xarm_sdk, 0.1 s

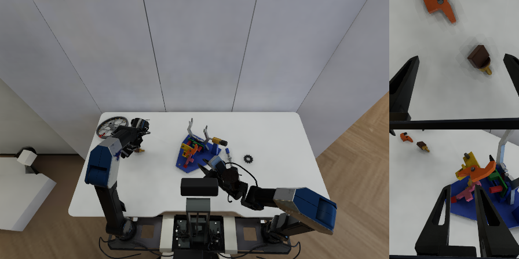R 218 -15 193, 70 66 -26, 69 -73 0, 27. L 344 343 78, 26 41 -88, 86 -52 1, 95. Camera -139 4 951, 57 2 -82, 2 -100 -1
right.set_servo_cartesian([217.6, -14.7, 192.5, -179.9, -75.0, 43.3])
right.set_gripper_position(232)
left.set_servo_cartesian([343.9, 343.3, 78.0, 179.0, -28.8, 59.3])
left.set_gripper_position(829)

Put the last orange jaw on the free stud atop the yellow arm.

right.set_servo_cartesian([217.6, -14.8, 192.7, -179.9, -75.1, 43.3])
right.set_gripper_position(236)
left.set_servo_cartesian([349.2, 375.0, 67.8, 179.5, -28.6, 68.2])
left.set_gripper_position(850)
